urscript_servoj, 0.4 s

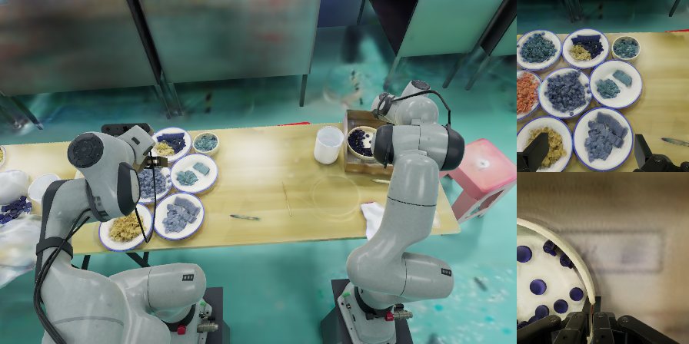R joints -12 47 -13 -87 15 132 -21, 657 -568 31, 1 3 -100, -18 -98 -3, 5. L joints 4 -65 5 -161 2 125 8, 349 361 409, 50 1 -87, -2 -100 -2, 87. Camera -200 35 1171, 55 -1 -84, -6 -100 -3
servoj([-0.2008, 0.8287, -0.2268, -1.5214, 0.2644, 2.2995, -0.3622]) # right
rq_move(242) # right
servoj([0.0714, -1.1428, 0.0914, -2.8170, 0.0371, 2.1836, 0.1361]) # left
rq_move(1) # left

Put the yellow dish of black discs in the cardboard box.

servoj([-0.2005, 0.8263, -0.2272, -1.5260, 0.2649, 2.3018, -0.3641]) # right
rq_move(200) # right
